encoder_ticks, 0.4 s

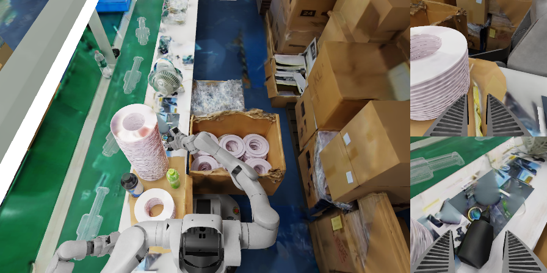R joints -17 -3 -56 -80 76 -63 -39, 606 210 62, 49 43 -76, 65 -76 -1, 90. L joints 173 26 -57 -121 -28 -37 -72, 25 299 79, 24 -73 -64, -95 -32 1, 34. Camera -122 -3 1321, 52 0 -86, 2 -100 1
1856,2012,1415,1134,2914,1330,1605,90,4011,2342,1403,672,1729,1630,1232,34

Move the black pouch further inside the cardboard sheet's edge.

1851,2027,1414,1152,2915,1346,1579,92,4005,2335,1399,669,1728,1633,1226,35
